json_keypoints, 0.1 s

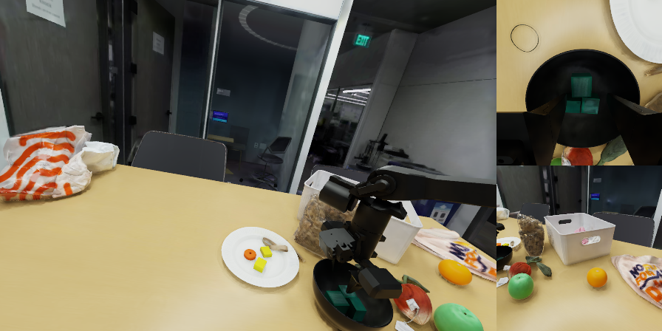R 320 243 92, 1 0 -100, 100 4 1, 51. Camera 7 562 431, 93 -16 -32, -11 -98 19
{"arm": {"points": [318.6, 242.5, 212.3, 285.1, 241.6, 91.8, 355.6, 244.4, 92.8]}}

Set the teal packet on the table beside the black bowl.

{"arm": {"points": [313.6, 236.8, 175.5, 280.6, 236.1, 54.8, 351.5, 239.8, 56.3]}}
